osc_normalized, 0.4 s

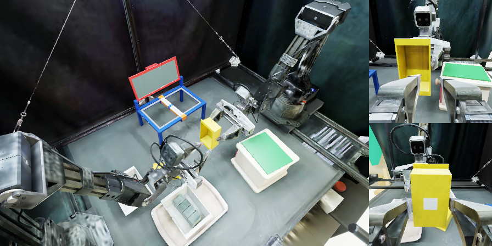R 15 -34 182, 0 100 -1, 100 0 0, 54. L -16 35 179, 7 -100 -1, -100 -7 1, 27. Camera -246 265 681, 53 -38 -76, -59 -81 0

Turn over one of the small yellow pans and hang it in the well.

[0.000, 0.000, 0.000, 0.000, 0.000, 0.000, 0.58, 0.005, -0.109, -0.004, -0.003, 0.002, 0.002, 0.17]
